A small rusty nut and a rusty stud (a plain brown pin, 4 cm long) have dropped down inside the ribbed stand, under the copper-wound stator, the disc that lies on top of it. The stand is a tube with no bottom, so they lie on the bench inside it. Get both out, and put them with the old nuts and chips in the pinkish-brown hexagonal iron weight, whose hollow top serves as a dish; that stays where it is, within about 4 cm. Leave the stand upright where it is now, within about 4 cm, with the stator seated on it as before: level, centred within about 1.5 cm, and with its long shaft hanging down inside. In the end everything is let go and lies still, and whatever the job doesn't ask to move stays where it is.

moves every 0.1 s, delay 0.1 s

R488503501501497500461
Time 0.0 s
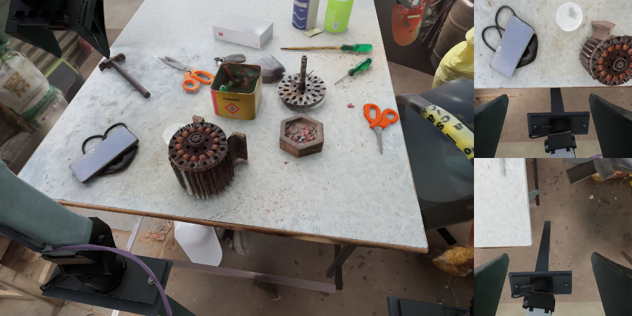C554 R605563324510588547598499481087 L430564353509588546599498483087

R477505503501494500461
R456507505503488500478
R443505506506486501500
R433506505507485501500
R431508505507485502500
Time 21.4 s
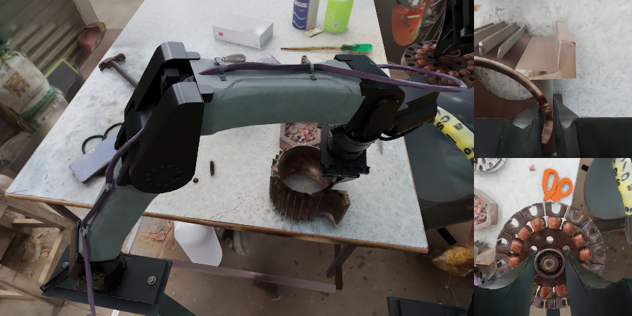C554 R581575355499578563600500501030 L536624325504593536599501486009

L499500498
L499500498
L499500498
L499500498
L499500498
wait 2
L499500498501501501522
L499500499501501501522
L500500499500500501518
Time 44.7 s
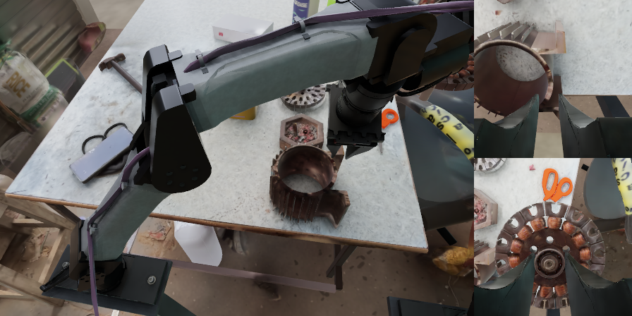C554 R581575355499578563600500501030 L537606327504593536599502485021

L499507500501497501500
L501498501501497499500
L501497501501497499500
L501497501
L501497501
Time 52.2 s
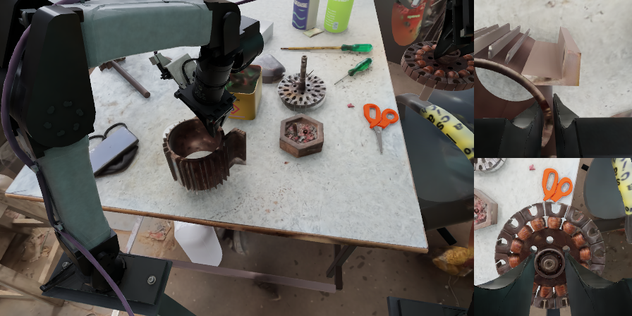C554 R581575355499578563600500501030 L476618353465592516558508581009

L499510506505494497492
L500505506504495498492
L500500506504496498492
L500499506504496498492
L499499505503496498492
L499499504503496498492
L499499504503496498492
L499499505503496498492
L499499505503496498492
L499499503503497499492
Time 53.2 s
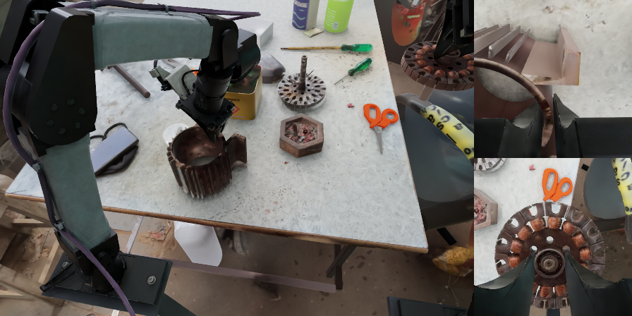C554 R581575355499578563600500501030 L476623354466593516554505584009

L499499502502497499492
L498499501
L498499500
L498499500
L498499500
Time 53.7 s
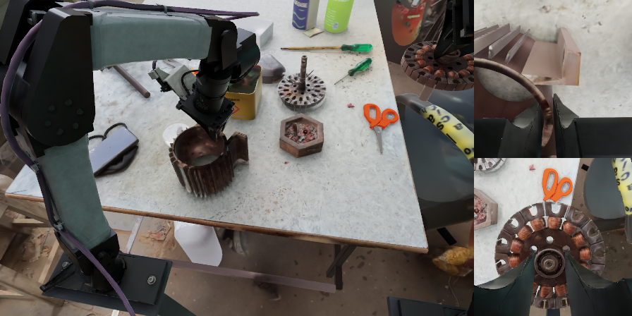C554 R581575355499578563600500501030 L476623354467593517552502585009

L498499500
L498499500
L498499500
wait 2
L499499501500500500527
L499499501500500501527
L500499501500500500520
L503499499
L504499499
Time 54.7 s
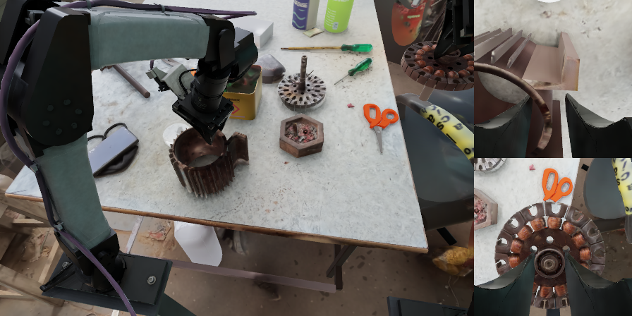C554 R581575355499578563600500501030 L475623355466592518551502586035

L503499499
L503499499
L503499500
R487500500500496500490 L503487500504501497500
R474501500500492500490 L503474501507500494500
R451500500501486500490 L502451501514501489500
R431500500502481501490 L500436500518501486500
R418500499502478502490 L479439497514505490500
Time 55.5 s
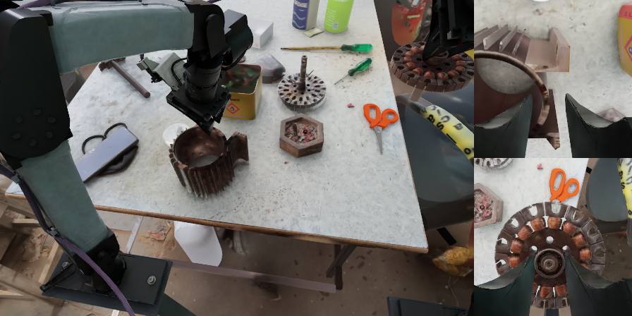C554 R573575354496578563600498508030 L475612356474593528551489586035

R416500500502478502490 L458450494508510497500
R418501500502480502490 L437470491500515506500
R419498502503481503490 L428484488494519512500
R419491503506482504490 L427490487491522515500
R418485501508483505490 L428491487491525515500
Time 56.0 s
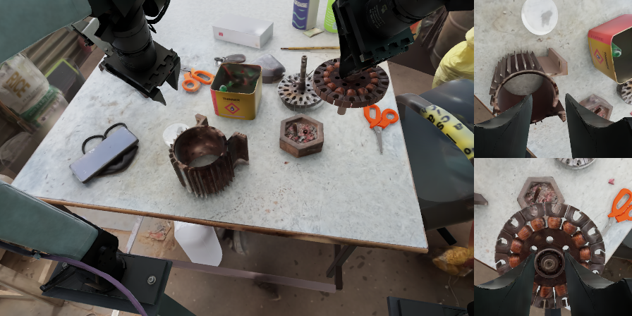C554 R539578352475578558591500540030 L454590354480589541557476579035

R417482499508483506490 L429489487491526514500
R417483497508484506490 L429487487491527514500
R418484496507484506490 L439487489491527512500
R418484495507485507490 L448486493493526510500
R417483494507485507490 L461488496495523508500
